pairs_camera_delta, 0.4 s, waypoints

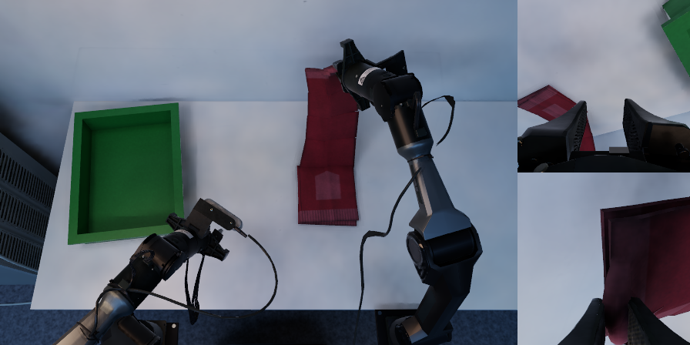R 175 -221 877, -25 -42 87, 35 80 49, 12. L -104 124 901, 27 -7 96, -83 -53 20, 33. Camera 1063, 0 -36 -93

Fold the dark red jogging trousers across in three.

R: position x=-18 y=-69 z=-88 rotation rx=+22.2 ry=-4.0 rz=-3.7 grip=-12 | L: position x=-52 y=+14 z=-13 rotation rx=+7.1 ry=+1.0 rz=-8.8 grip=+1
